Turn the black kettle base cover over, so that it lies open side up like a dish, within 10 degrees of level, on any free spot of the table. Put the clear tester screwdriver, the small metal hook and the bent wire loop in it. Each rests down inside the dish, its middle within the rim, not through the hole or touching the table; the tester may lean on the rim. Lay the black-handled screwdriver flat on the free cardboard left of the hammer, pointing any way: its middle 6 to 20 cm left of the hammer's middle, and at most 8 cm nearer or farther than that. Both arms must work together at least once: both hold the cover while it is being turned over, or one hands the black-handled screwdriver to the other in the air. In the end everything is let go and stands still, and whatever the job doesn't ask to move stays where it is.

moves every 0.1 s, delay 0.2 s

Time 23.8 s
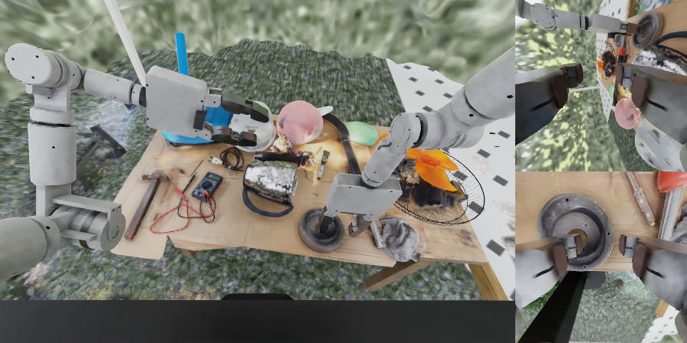C552 R567683328501600500599499483086e585498299 L500604367594534499466594501077e389619306 E500552

R500500500 L500500500500500500505
R500500500
hold
hold
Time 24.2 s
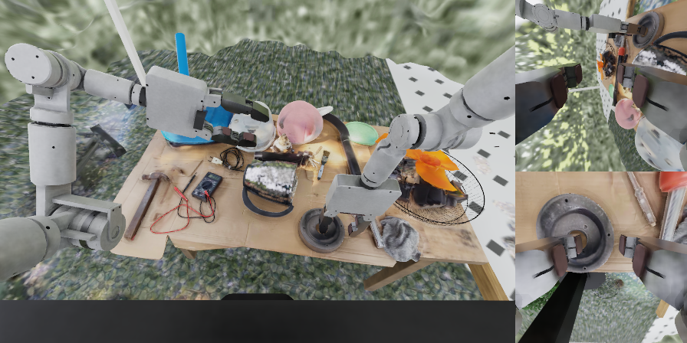C552 R567684328501600500599499483086e585498299 L500604367594534499466594501082e389619306 E500552

hold
hold
L500500500500500500505
hold
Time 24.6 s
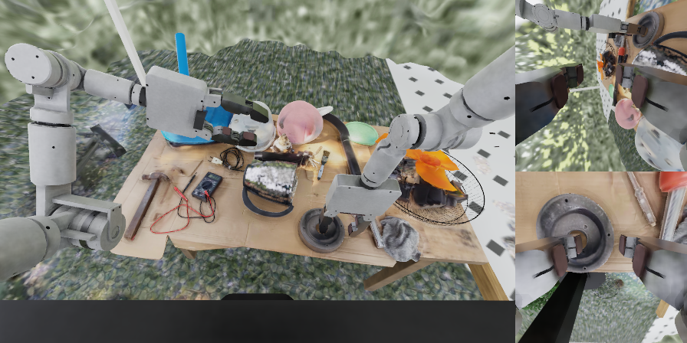C552 R567684328501600500599499483086e585498299 L500604367594534499466594501079e389619306 E500552

hold
hold
hold
hold
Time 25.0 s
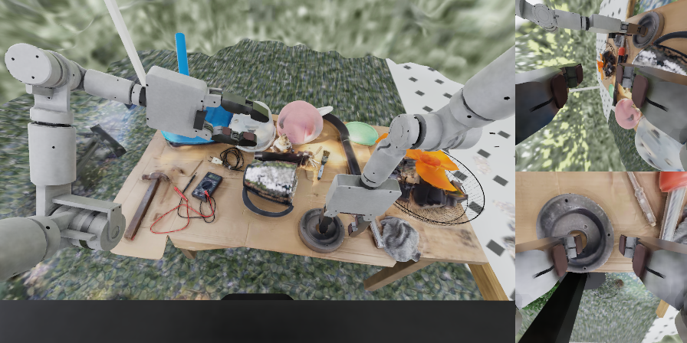C552 R567684328501600500599499483086e585498299 L500604367594534499466594501078e389619306 E500552

L500500500500500500505
hold
hold
hold
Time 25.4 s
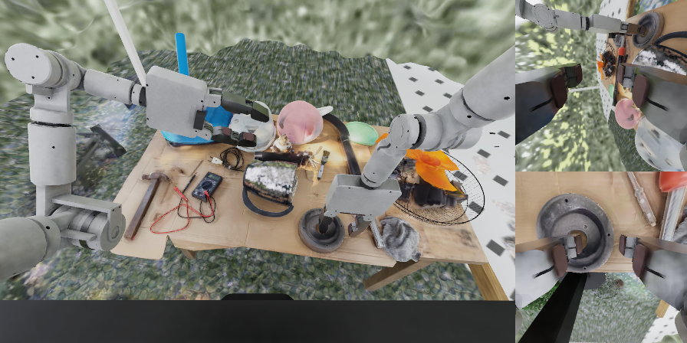C552 R567684328501600500599499483086e585498299 L500604367594534499466594501083e389619306 E500552

hold
hold
L500500501500500500505
L500500501500500500505
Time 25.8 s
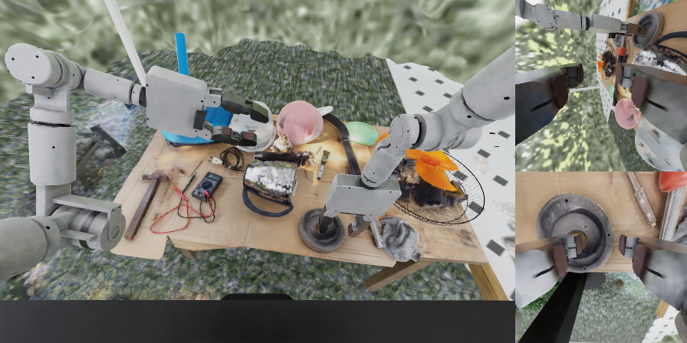C552 R567684328501600500599499483086e585498299 L500604367594534499466594501078e389619306 E500552

hold
hold
hold
hold
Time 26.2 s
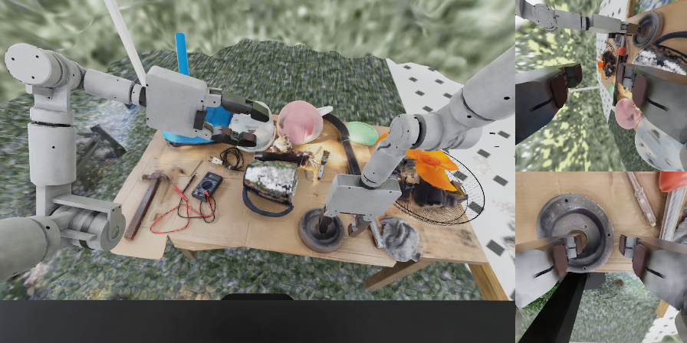C552 R567684328501600500599499483086e585498299 L500604367594534499466594501081e389619306 E500552

hold
L500500500500500500505
L500500500500500500505
hold
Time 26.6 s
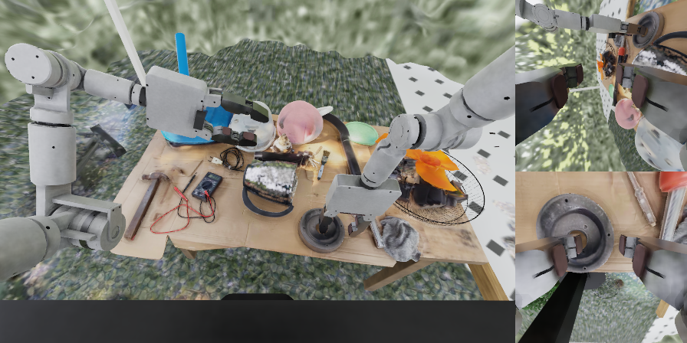C552 R567684328501600500599499483086e585498299 L500604367594534499466594501082e389619306 E500552

hold
hold
hold
hold
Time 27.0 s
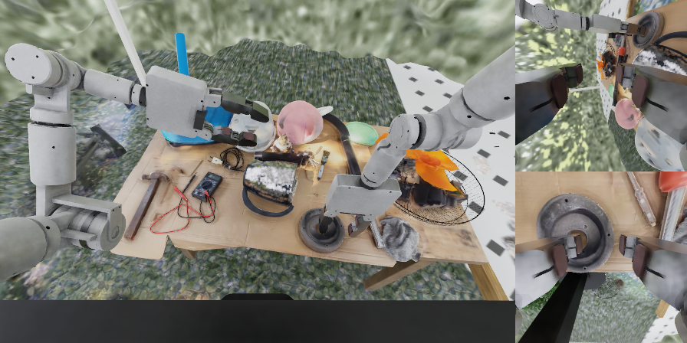C552 R567684328501600500599499483086e585498299 L500604367594534499466594501079e389619306 E500552

L500500500500500500505
hold
hold
hold
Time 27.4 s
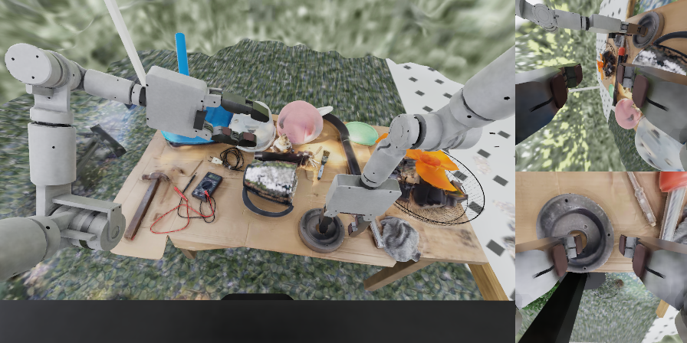C552 R567684328501600500599499483086e585498299 L500604367594534499466594501083e389619306 E500552

hold
hold
hold
L500500500500500500505
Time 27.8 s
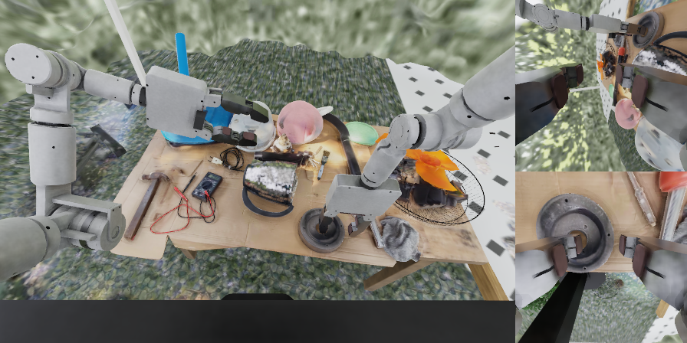C552 R567684328501600500599499483086e585498299 L500604367594534499466594501077e389619306 E500552

hold
hold
hold
hold
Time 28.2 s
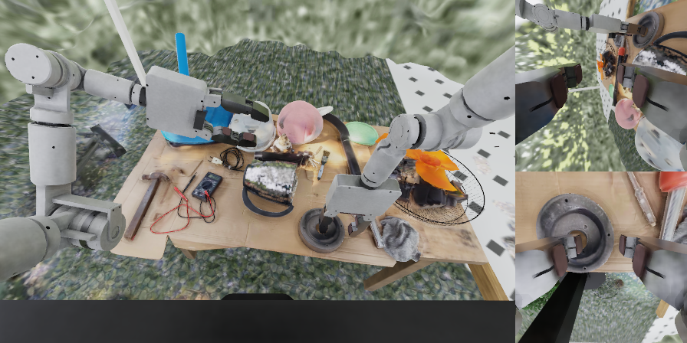C552 R567684328501600500599499483086e585498299 L500604367594534499466594501082e389619306 E500552

hold
L500500500500500500505
L500500500500500500505
hold
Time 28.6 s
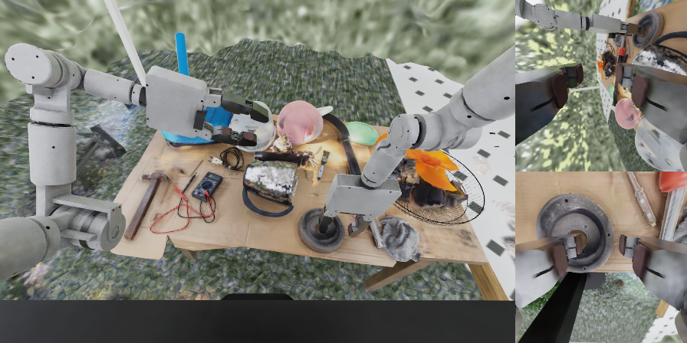C552 R567684328501600500599499483086e585498299 L500604367594534499466594501081e389619306 E500552

hold
hold
hold
L500500500500500500505
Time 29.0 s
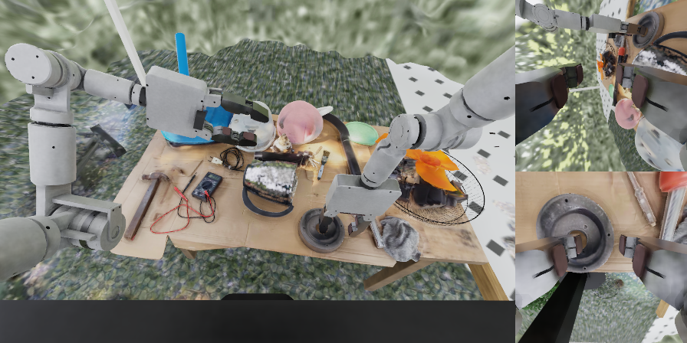C552 R567684328501600500599499483086e585498299 L500604367594534499466594501077e389619306 E500552

L500500500500500500505
hold
hold
hold
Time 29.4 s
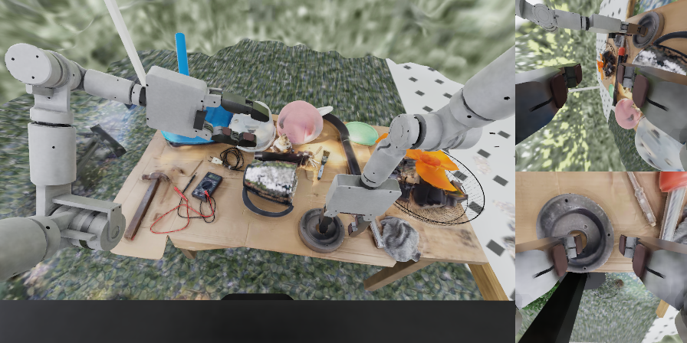C552 R567684328501600500599499483086e585498299 L500604367594534499466594501083e389619306 E500552

hold
R500500501
R500500502 L500500500500500500505
hold
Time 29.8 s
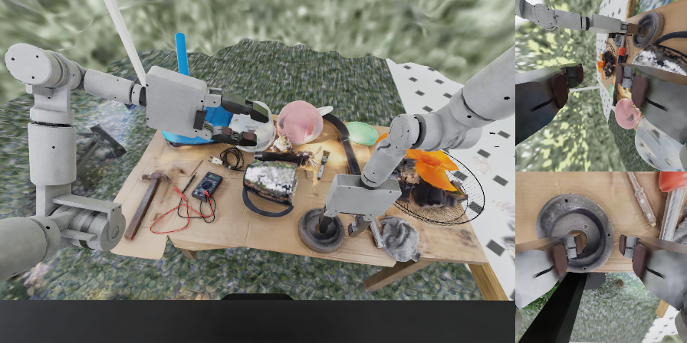C552 R567684328501600500599499483086e585498299 L500604367594534499466594501082e389619306 E500552

R500501501
R500502500
R500503500
R500503500 L500500500500500500505
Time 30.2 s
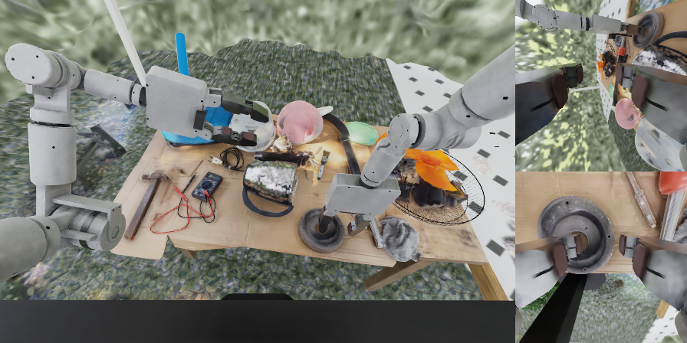C552 R567684328501600500599499483086e585498299 L500604367594534499466594501077e389619306 E500552

R500502500 L500500499500500500505
R500502500
R500502500e506502503
R500502499e506502504
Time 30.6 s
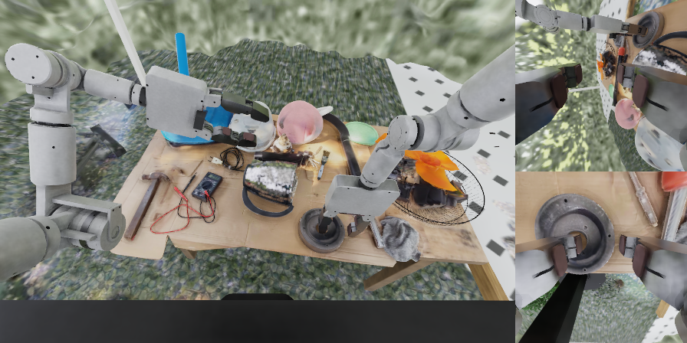C552 R567685328501600500599499483086e585499300 L500604367594534499466594501082e389619306 E500552

R500502500
R500502500 L500500500500500500505
R500503500 L500500500500500500506
R500503500
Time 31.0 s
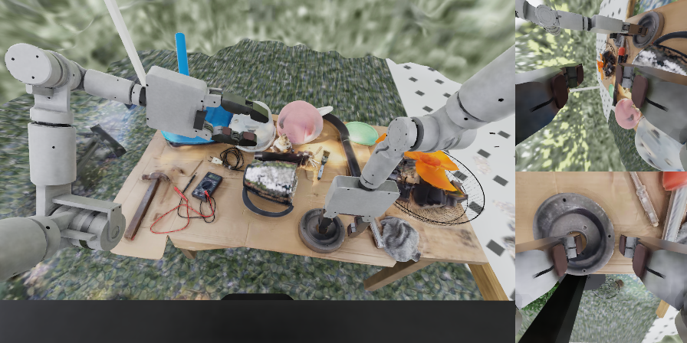C552 R568686328501600500599499483086e587500301 L500604367594534499466594501079e389619306 E500552

hold
hold
hold
L500501500500500500505
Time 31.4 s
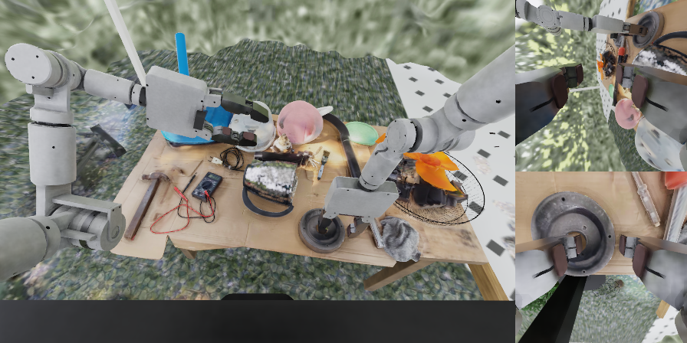C552 R567687328501600500599499483086e587501302 L500604367594534499466594501078e389619306 E500552

hold
hold
hold
hold
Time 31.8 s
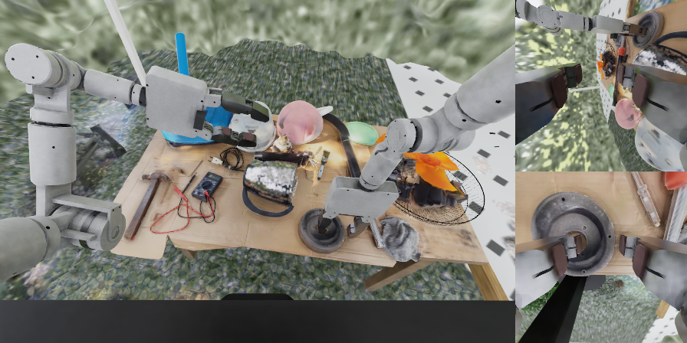C552 R567687328501600500599499483086e587501302 L500604367594534499466594501081e389619306 E500552

hold
R500500500500500500491 L501500500500500500505
R500499501500500500491
R500499500500500500491 L501501500
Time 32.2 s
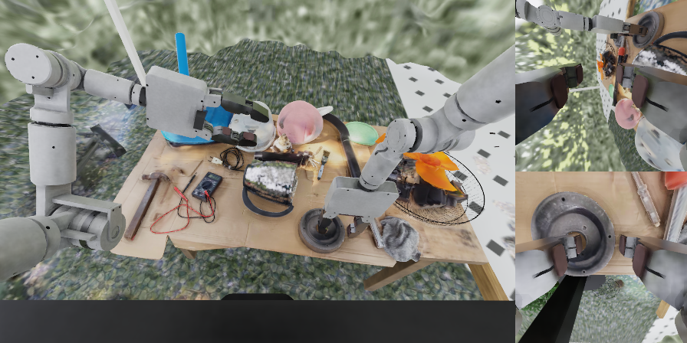C552 R567687328501600500599499483077e587501302 L500604367594534499466594501082e389619306 E500552

R500499500500500500491 L502501501
R500499500500500500496
L502500500
R500496500 L502500500500500500505
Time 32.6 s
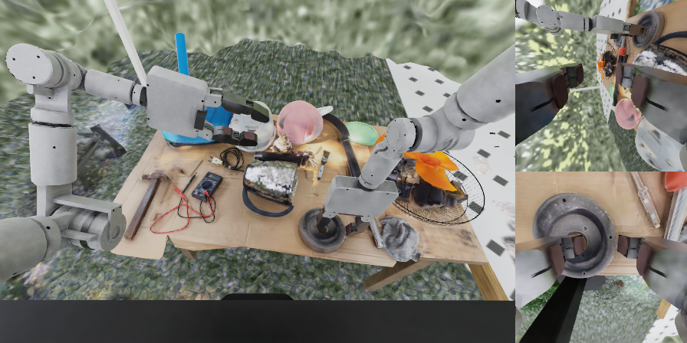C552 R567686328500600500599500483066e587500302 L500604367594534499466594501077e389619306 E500552

R500494500
R500483501 L501501500
R500473500 L502501500
R500470502
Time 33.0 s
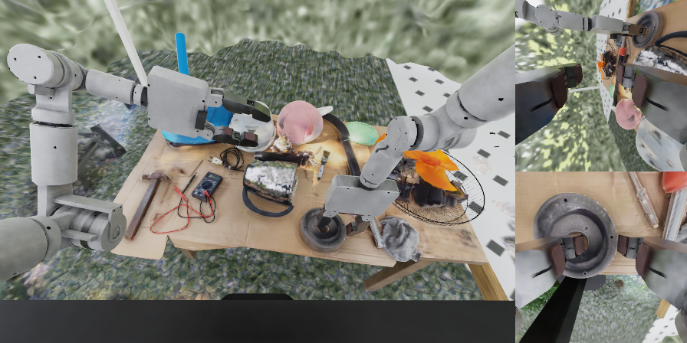C552 R567684328501600500599499483065e587499300 L501604367594534499466594501080e390619306 E500552

R500470502e507481481 L501501500
R500470504e511483482 L503501500500500500506
R499470505500500501500 L505501500500500500505
R498471509500499504500 L507503500
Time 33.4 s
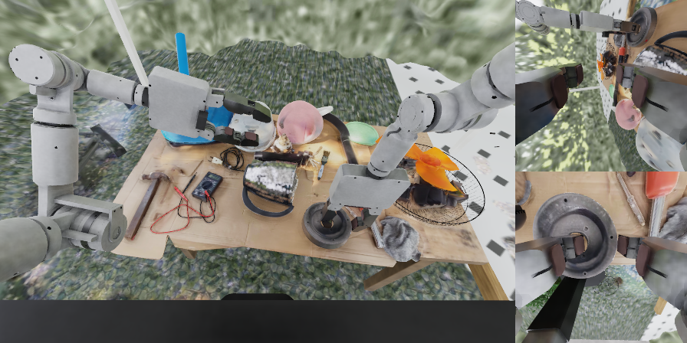C552 R568671328501600499599499483064e590490292 L502604367594534499466594501083e390619306 E500552

R499473513501498506500 L508504500
R499474519501499508500 L511504500
R498475522500498510500 L513505500
R498478527501497513500 L515506499500500500505
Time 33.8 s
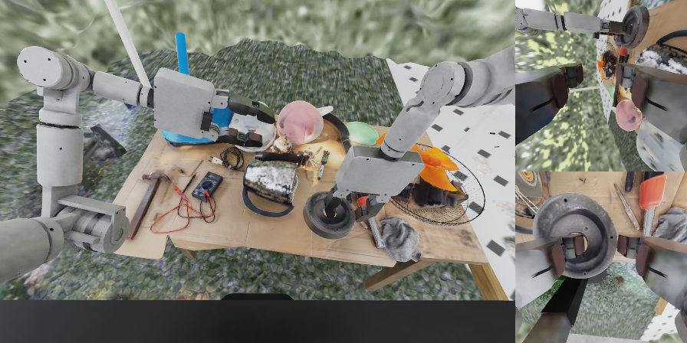C552 R567660332494600499599506484064e599486287 L505605367594534500466594501077e392620305 E500552

R497479532501497515500 L517506499
R497479533501498515500 L520507499
R498480535501498516500 L521508499
R498481534501497516500 L521507499e502501500
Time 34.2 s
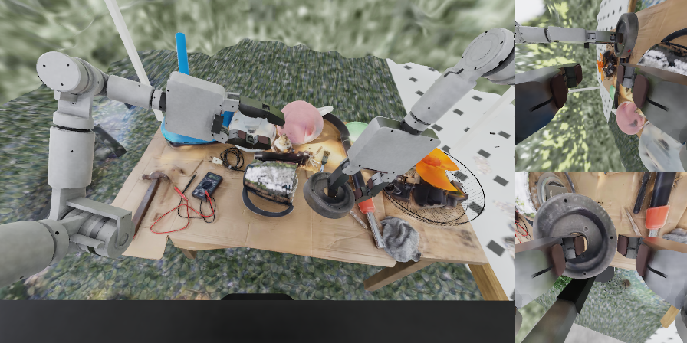C552 R566649346473596500596527491064e623491289 L513608367594534500466594501081e396621305 E500552

R498481535502497516500 L521507499e499500501
R498483531502498514500 L520509499500501500505
R499486527501498512500 L520509499500501500505
R500490518501498509500 L517506499
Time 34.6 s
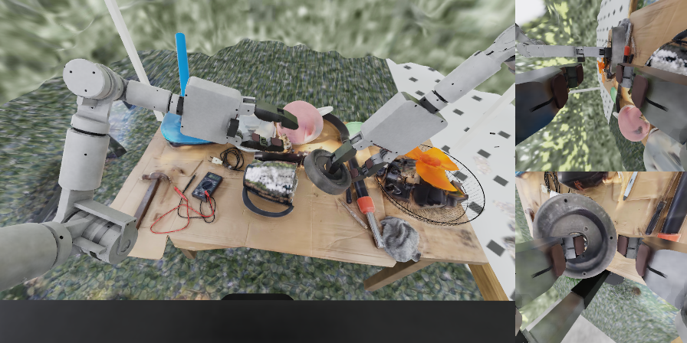C552 R565641360451587501587549497064e640502292 L521612367594534499466594501081e398621304 E500552

R501495511500500505500 L513504499e496499501
R500498504e499503503 L507502499e493499502
R500499502 L500503499
L500501500500500500505
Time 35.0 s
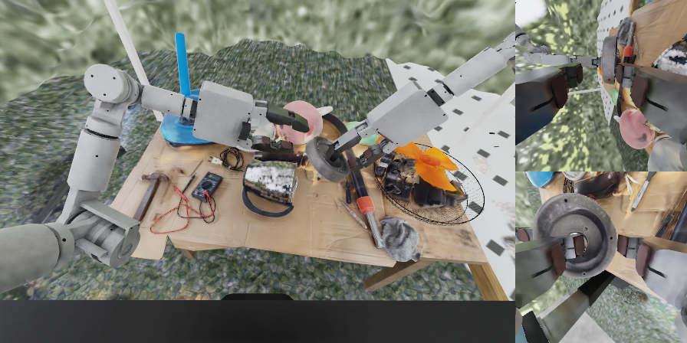C552 R564638365443582500582557498064e645508295 L528613366594533499467594501078e399621304 E500552

L500500500500500500505
hold
hold
hold
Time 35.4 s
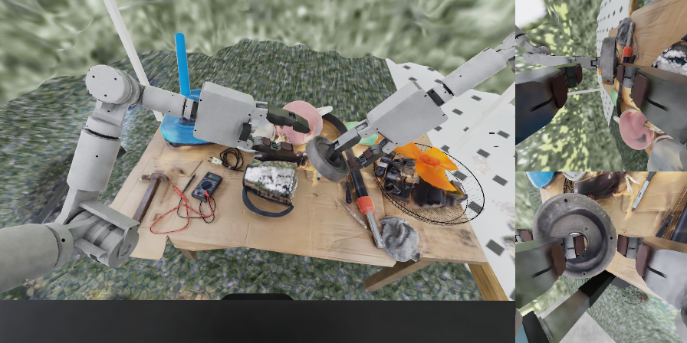C552 R564638365443582500582557498064e644508295 L528613366594533499467594501081e399621305 E500552

hold
L500500500500500500506
L500500500500500500505
hold
